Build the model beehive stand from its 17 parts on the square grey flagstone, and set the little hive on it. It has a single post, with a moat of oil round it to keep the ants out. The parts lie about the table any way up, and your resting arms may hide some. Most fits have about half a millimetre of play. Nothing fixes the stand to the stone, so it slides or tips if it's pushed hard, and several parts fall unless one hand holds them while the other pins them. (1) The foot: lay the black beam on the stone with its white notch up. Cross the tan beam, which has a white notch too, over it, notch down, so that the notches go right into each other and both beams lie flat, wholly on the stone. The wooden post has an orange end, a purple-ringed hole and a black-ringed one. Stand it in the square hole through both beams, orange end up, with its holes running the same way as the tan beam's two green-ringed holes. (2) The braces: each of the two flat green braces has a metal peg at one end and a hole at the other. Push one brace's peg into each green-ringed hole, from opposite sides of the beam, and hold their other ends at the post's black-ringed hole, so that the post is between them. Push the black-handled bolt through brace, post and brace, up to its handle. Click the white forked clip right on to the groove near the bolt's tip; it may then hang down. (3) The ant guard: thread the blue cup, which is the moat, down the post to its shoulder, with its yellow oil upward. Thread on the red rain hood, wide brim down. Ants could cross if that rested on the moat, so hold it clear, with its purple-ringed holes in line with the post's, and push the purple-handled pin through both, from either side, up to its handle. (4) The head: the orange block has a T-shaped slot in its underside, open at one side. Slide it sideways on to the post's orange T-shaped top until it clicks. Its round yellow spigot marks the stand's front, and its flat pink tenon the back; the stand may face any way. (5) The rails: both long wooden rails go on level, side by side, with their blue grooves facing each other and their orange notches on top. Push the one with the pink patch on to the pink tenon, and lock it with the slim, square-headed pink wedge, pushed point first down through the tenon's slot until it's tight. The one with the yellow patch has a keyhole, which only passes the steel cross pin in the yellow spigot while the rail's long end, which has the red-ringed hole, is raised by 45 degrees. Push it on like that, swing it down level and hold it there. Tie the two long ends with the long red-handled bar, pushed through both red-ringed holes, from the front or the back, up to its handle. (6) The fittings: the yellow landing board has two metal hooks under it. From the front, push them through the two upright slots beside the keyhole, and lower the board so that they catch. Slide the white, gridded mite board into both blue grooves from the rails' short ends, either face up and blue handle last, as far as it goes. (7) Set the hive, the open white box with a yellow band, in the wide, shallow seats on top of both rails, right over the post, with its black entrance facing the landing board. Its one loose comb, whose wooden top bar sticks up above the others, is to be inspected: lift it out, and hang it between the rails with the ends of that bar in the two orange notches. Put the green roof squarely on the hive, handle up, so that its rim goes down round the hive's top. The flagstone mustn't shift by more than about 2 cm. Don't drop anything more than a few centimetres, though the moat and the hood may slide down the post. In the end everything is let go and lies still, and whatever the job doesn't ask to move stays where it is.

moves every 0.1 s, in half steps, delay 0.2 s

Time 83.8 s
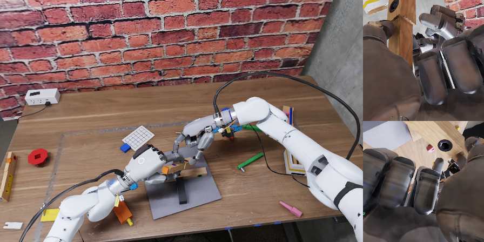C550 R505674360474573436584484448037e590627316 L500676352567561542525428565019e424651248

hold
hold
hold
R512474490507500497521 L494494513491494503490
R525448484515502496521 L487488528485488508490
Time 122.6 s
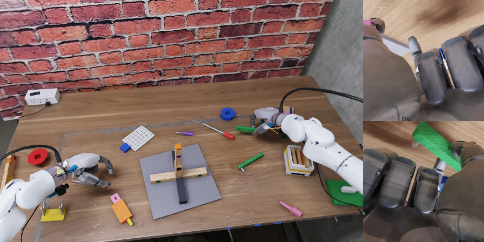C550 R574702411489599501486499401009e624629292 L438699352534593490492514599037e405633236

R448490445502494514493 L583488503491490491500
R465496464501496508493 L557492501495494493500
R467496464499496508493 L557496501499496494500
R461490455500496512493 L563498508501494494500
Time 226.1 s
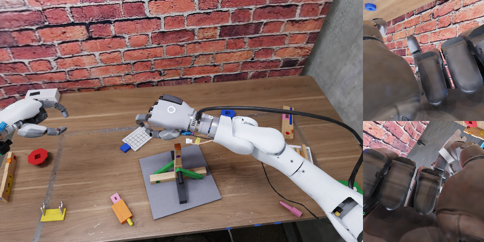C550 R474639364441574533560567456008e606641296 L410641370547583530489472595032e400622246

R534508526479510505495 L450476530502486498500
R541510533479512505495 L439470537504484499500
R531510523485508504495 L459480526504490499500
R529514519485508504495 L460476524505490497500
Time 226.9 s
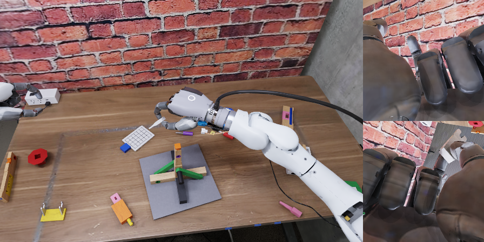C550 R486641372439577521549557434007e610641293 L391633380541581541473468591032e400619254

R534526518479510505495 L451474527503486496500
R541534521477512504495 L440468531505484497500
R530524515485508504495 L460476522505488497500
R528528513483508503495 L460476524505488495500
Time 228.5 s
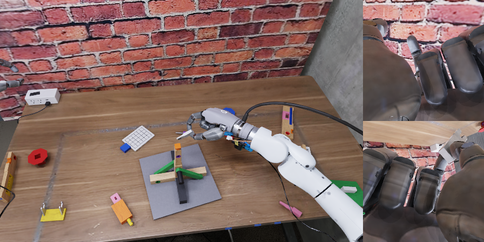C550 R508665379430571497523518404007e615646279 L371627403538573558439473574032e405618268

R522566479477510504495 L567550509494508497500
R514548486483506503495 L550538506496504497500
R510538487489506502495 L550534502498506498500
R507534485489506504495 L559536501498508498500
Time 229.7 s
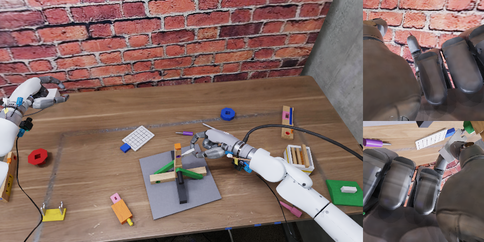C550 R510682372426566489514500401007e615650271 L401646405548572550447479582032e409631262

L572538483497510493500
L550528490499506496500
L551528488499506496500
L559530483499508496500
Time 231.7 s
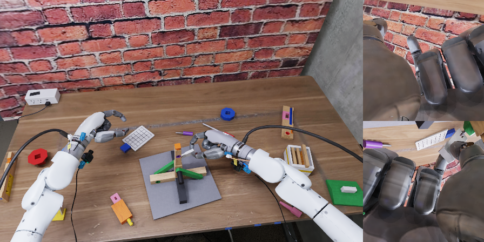C550 R510683372426566490514500401007e615650271 L452669387569565533465490593032e418646247

L566518456498508489500
L548514469497506493500
L548514469497506491500
L556512465497508491500
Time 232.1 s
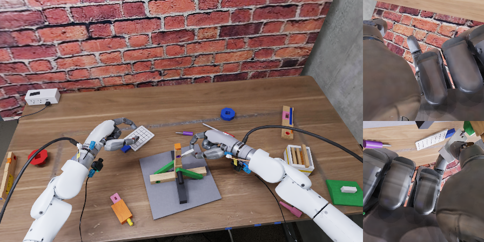C550 R510683372426566490514500401007e615650271 L461671380573562529468493594033e419648242

L568518454498510489500
L548512467499506492500
L548514469499506492500
L556514465497506491500
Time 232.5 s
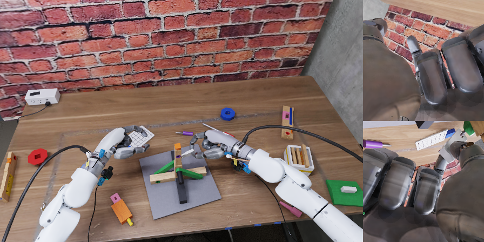C550 R510683372426566490514500401007e615650271 L471674374577559525472495596033e421650238

L566516458498508489500
L548512467499506492500
L539510474499506494500
L536506477499504496500
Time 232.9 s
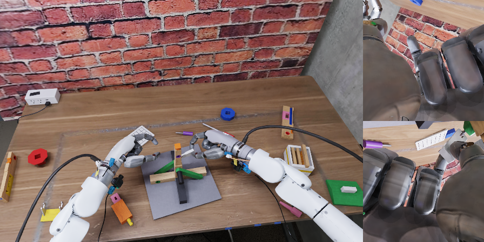C550 R510683372426566490514500401007e615650271 L480676367581554521476498597033e423652235

L538506478499504496500
L531506481499504496500
L525506486
L520504487501502496500
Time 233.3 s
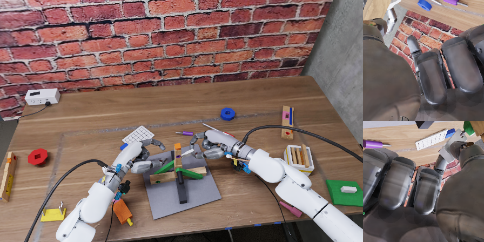C550 R510683372426566490514500401007e615650271 L486678363583552519479499598033e425653233

L518502489
L518504489499502496500
L516504490
L518502491499504496500
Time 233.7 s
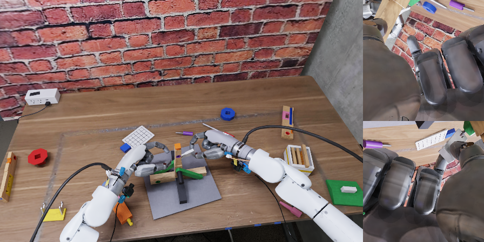C550 R510683372426566490514500401007e615650271 L489679361584551518480500598033e426653232

L513500492
L509502497
L504500499
hold
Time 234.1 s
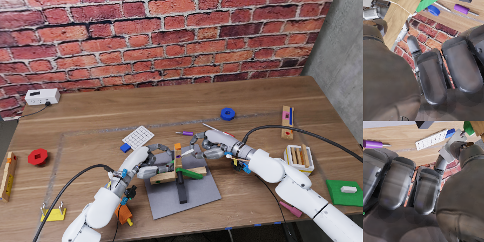C550 R510683372426566490514500401007e615650271 L491679360585550516481501598033e427654232

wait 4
L514506502
L522510504
L522510504500498502500
L510506504
L510504504
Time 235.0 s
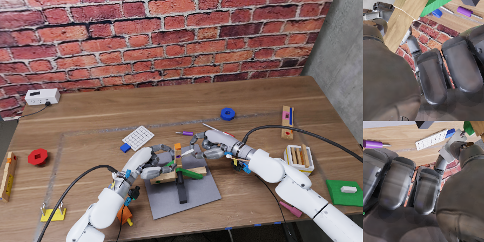C550 R510683372426566490514500401007e615650271 L495680360585550516482501598033e428655232

L512508504
L512508504
L510508504
L509510506
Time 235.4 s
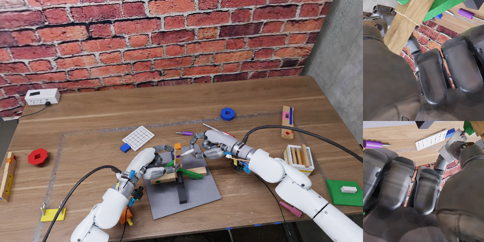C550 R510683372426566490514500401007e615650271 L497681360585550516481501598033e429655232

L507510505
L501506504500500500466
L500502502500500500466
L498500502500500500483
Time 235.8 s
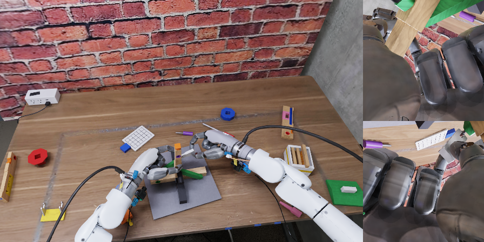C550 R510683372426566490514500401007e615650271 L499682360585550516481501598026e430656233

L498500502500500500483
L498502502500500500483
hold
hold
hold
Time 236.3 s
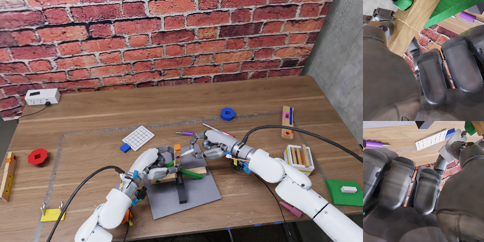C550 R510683372426566490514500401007e615650271 L499682360585550516481501598019e430656233

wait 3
R500500498500502500495
R498498498498506502495
R495498493498508502495
R495498491500508502495
R491502491
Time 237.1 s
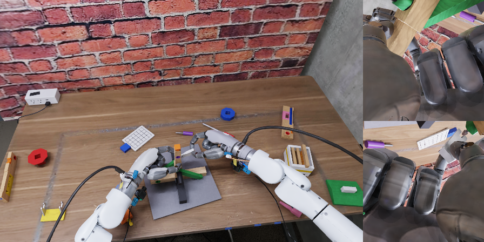C550 R510683372425566491511499401007e615650270 L499682361585550516481501598019e430656234

R489506492
R489506494
R490504496
R492504499
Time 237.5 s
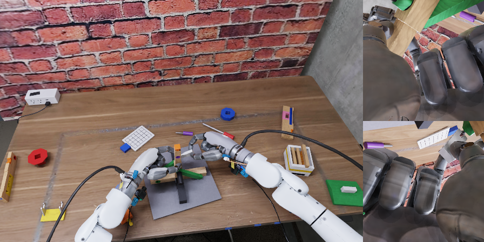C550 R509683371425565493508499400007e614651268 L499682361585550516481501598019e430656234

R492504499
R492504499
R492504499
R492504499
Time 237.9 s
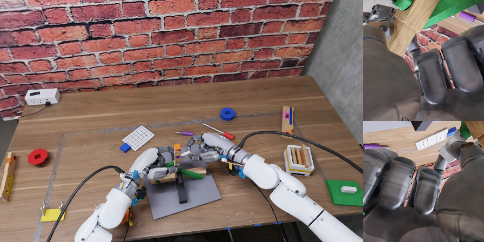C550 R507684371424565493508499400007e613652268 L499682361585550516481501598019e430656234

R490504498
R490504496
R490504496
R494502499
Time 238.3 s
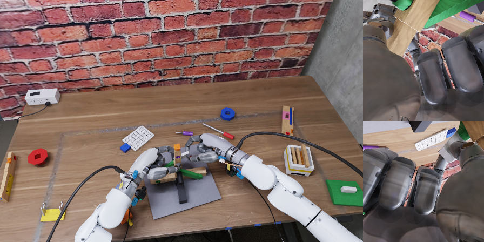C550 R505685371424565493508499400007e612652268 L499682361585550516481501598019e430656234

R496502499
hold
hold
R496502497
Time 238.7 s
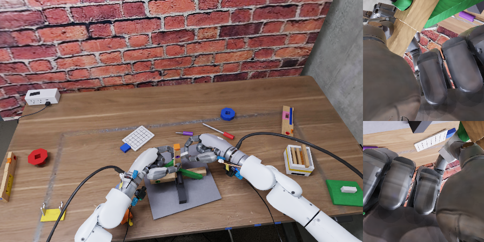C550 R505685371425565494508499400007e612653269 L499682361585550516481501598019e430656234

R498502498
R498500498
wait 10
R498502498500500500519 L500500500500500500518
R498502498500500500519 L500500500500500500518
R498500498500498500513 L500500500500500500515
L500496502
R503498505 L500496502
R505500505 L500496502
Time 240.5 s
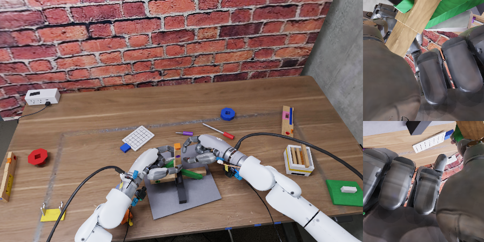C550 R504685370425565493509499400021e611653269 L499683361585550516482501598032e430656234

R505500505 L500496502
R515488505 L484492499
R525480506 L472490498
R529478507 L464492496
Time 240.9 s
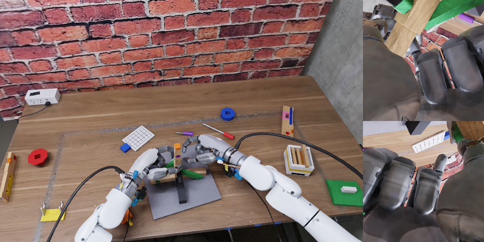C550 R504685370425565492509499400022e612653269 L499683360585550515481501598032e430656233

R519488505 L478494498
R516490503 L482496499
R514490502 L482494499
R516488503 L478494498
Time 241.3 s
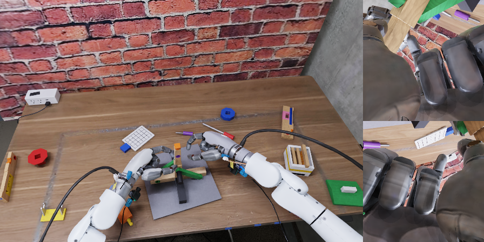C550 R508682371425565493509499400022e614651268 L494682360585550516481501598032e428655232

R516490503 L480494499
R516490503 L480494499
R516490503 L480494499
R512492502 L486496500
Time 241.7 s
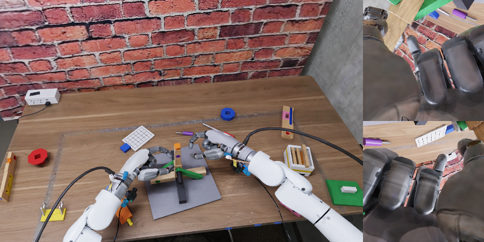C550 R510680371425565493509499400022e616650268 L491682359585550516482501598032e427654232

R510496504 L492498501
R506500501 L496496501
R504500501 L496496501
L496496501
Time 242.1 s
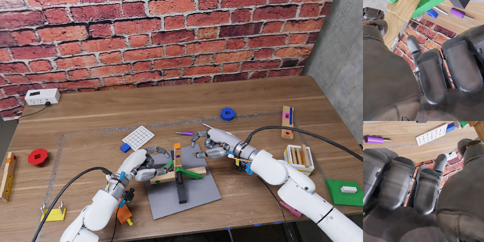C550 R511679371425565493509499400022e617650268 L490682359585550516481501598032e426654231

L496496501
R504500503 L496496501
R504500503 L498496502
R504500503
R504500503
R504500503
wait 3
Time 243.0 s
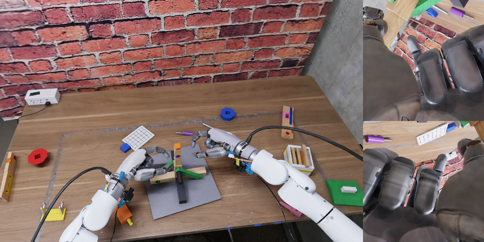C550 R512678371425565493509499400022e617649268 L489681359585550516481501598032e426653231

R516510525497512493540
R530518550494522487540
R527510549496520489537
R523504548498518489519
R528510555496520487509
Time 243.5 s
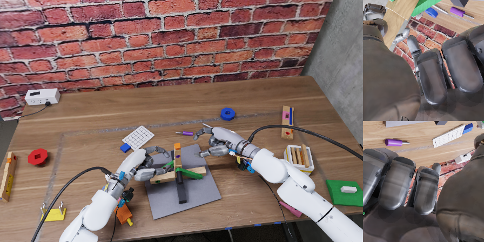C550 R517682377428570498499496400063e616650268 L489681359585550516481501598032e426653231

R525508549496518489500
R522508550498518489500
R528514555496522487500
R522512550496520489500
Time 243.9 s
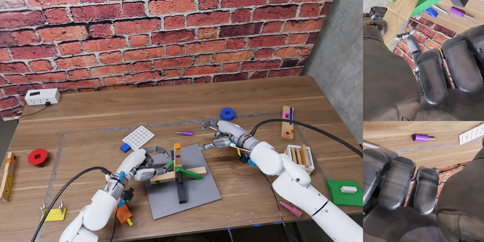C550 R523685387435576505485494401076e614650272 L489681359585550516481501598032e426653231

R522510550496518489500
R527514557494520487500
R524512552496520487500
R522510552496520487500
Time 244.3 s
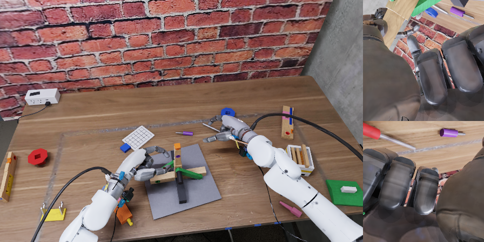C550 R529689397443581511470492405076e609651278 L489681359585550516481501598032e426653231

R526516555494520487500
R524512551496518489500
R524512552496520489500
R527514559494522487500
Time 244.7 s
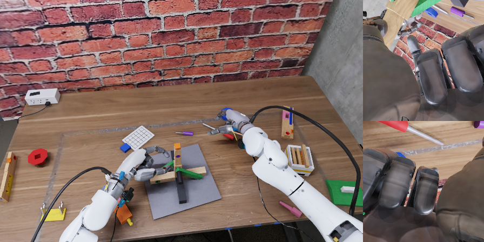C550 R536692408453587516455492411076e603650286 L489681359585550516481501598032e426653231

R524510554496518487500
R524510554496518487500
R529516557496522485500
R526512553496520487500
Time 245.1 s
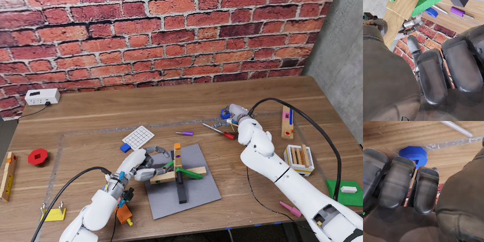C550 R542695418463591519443493418076e595648295 L489681359585550516481501598032e426653231

R523508548496516489500
R521506544498516489500
R518504539497514491500
R513504531497510493500
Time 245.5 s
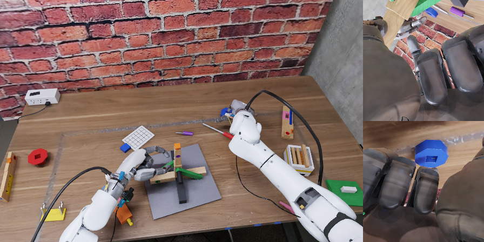C550 R548699427474594520432496427076e586644303 L489681359585550516481501598032e426653231

R510502524499508494500
R507500519501506496500
R504500515501504496500
R506500515499504496500
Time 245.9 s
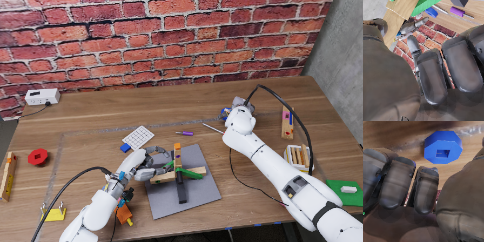C550 R551700432479596520427498432076e579640308 L489681359585550516481501598032e426653231

R503500517498504498500
R503498517500504498500
R504498515501506496500
R500498510
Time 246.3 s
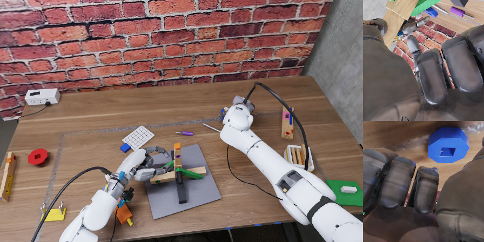C550 R552702435482596520424499435076e575637311 L489681359585550516481501598032e426653231

R497494508
R499496504
R495496503
R495496503
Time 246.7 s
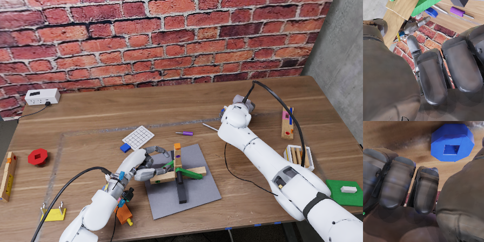C550 R553702436484597520423500436076e572636312 L489681359585550516481501598032e426653231

R493496503
R493494503
R493494503
R493494503
R493494503
R495494503
R496496501
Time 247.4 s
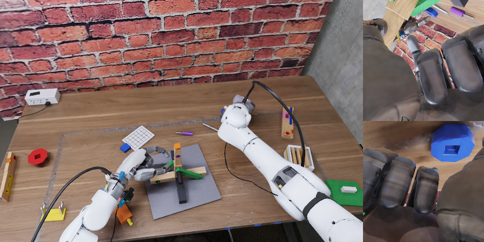C550 R553702436484597520423501436076e572635312 L489681359585550516481501598032e426653231

hold
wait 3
R505514507500508502500
R510526514500514502500
R512530512498516502500
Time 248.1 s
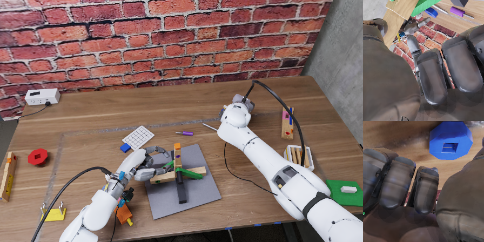C550 R553702437484597521422501437076e571635313 L489681359585550516481501598032e426653231

R515518508498512500500
R509514506498506500500
R505514505
R503516505500502500500
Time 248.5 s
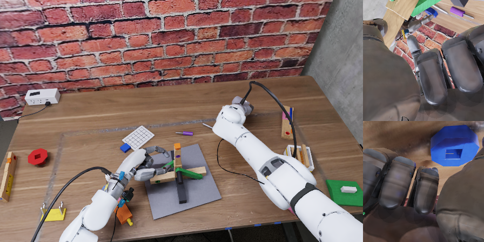C550 R554706439485597521418500443076e562628316 L489681359585550516481501598032e426653231

R503512505e465450519
R504512503498502500493e473462514
R503516496499502504493
R503516492
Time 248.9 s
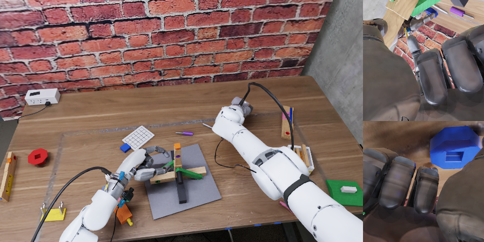C550 R554708440486596522418501443076e557622318 L489681359585550516481501598032e426653231

R501508496
R498506498
R500504498
R500504498
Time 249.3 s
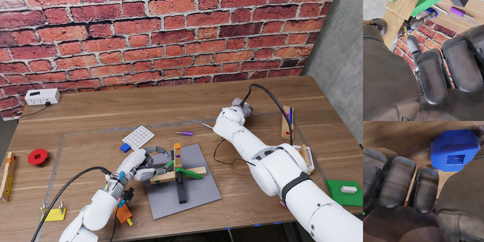C550 R554709440485596522417500444072e555620319 L489681359585550516481501598032e426653231

R502504498
R502504498
R502504498
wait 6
R500502500500500500460
R500502500500500500460
R502500500500500500460
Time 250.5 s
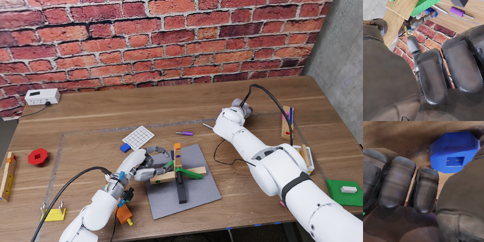C550 R554710440484596522417500444065e555620319 L489681359585550516481501598032e426653231

R502500500500500500460
R502500500500500500460
hold
hold
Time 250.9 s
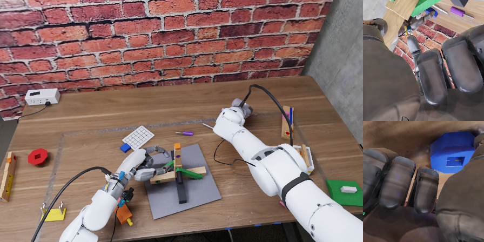C550 R554710440484596522417500444059e555618320 L489681359585550516481501598032e426653231

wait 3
R501470494499506506490
R500438490500510512490
R499434496498520522490e478370535
R496444512499526528490
R493472517499526532490
R493482517499526532490
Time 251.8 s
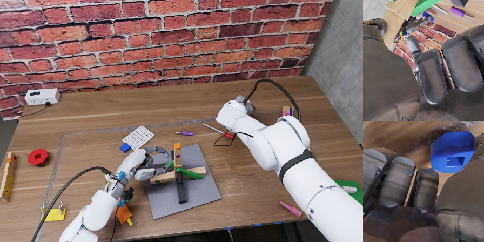C550 R554703439476594523413490452059e552602325 L489681359585550516481501598032e426653231

R493482519501526531490
R493482519501526531490
R495480519501524531490
R495478519501524531490
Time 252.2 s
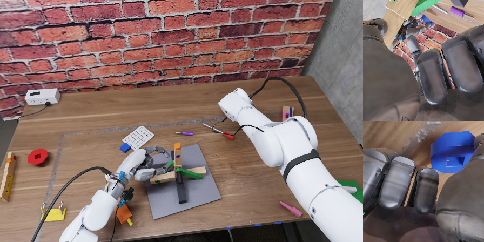C550 R553699442461588528410470468059e556603326 L489681359585550516481501598032e426653231

R495472521505524531490
R494466523505524533490
R496458522507520534490
R496448524511518534490
